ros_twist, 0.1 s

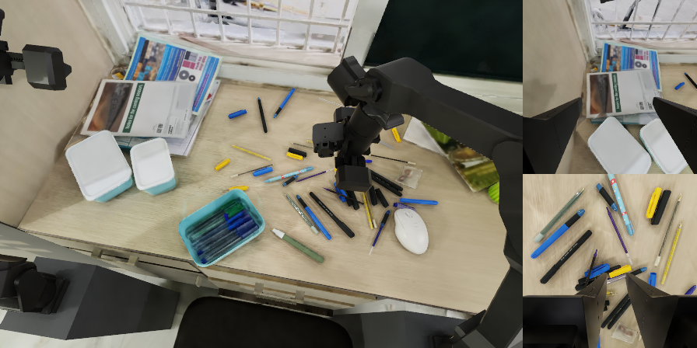R 343 -179 84, 1 6 -100, 100 4 2, 22. L 355 399 276, 74 2 -67, 0 -100 -2, 86. Camera 15 -43 600, 48 6 -88, 13 -99 0

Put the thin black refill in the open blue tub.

right_twist: {linear: {x: 0.134, y: -0.233, z: -0.017}, angular: {x: -0.10, y: 0.09, z: -0.24}}
right_gripper: {position: 0.023}
left_twist: {linear: {x: 0.000, y: 0.000, z: 0.000}, angular: {x: 0.00, y: 0.00, z: 0.00}}
left_gripper: {position: 0.086}
